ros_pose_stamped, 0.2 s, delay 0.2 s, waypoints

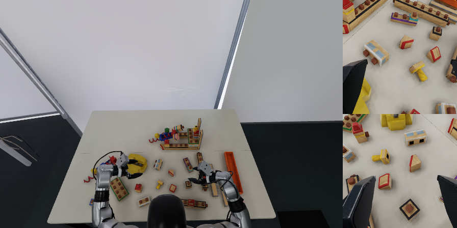R 279 -128 183, 39 79 -48, 87 -48 -8, 57. L 326 151 176, 29 -86 -43, -90 -39 18, 83. Camera -64 -9 1015, 67 -3 -74, -4 -100 0
right_pose: {position: {x: 0.2793, y: -0.1278, z: 0.1831}, orientation: {x: -0.750, y: -0.419, z: -0.422, w: 0.289}}
right_gripper: {position: 0.0569}
left_pose: {position: {x: 0.3263, y: 0.1513, z: 0.1758}, orientation: {x: 0.733, y: -0.420, z: 0.400, w: 0.355}}
left_gripper: {position: 0.0828}

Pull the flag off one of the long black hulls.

right_pose: {position: {x: 0.2338, y: -0.1484, z: 0.1430}, orientation: {x: -0.728, y: -0.486, z: -0.362, w: 0.322}}
right_gripper: {position: 0.0557}
